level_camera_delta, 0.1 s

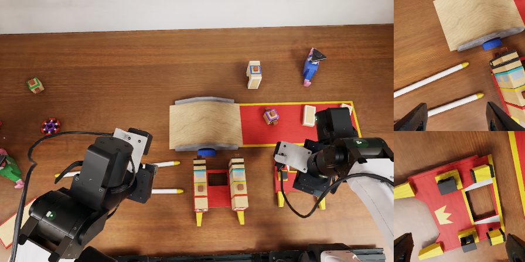R 273 694 165, 0 99 12, 34 -11 93, 77. L -114 595 149, 25 83 50, 95 -11 -29, 49. Camera 793, 0 93 36, 100 0 0

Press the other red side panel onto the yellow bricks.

R516523493487471497501 L481503498516505507501
